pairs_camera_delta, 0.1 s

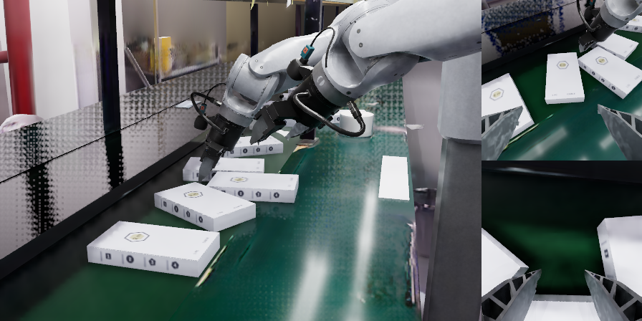R -84 34 1207, -44 84 33, 18 -28 94, 45. L 56 -33 884, -53 49 69, 74 -12 66, 83. Camera 397, 0 -96 -28

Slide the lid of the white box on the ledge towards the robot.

R: position x=-2 y=+3 z=+0 rotation rx=-0.5 ry=+0.5 rz=-1.4 grip=-1 | L: position x=+5 y=+9 z=+8 rotation rx=-1.5 ry=+4.5 rz=+0.3
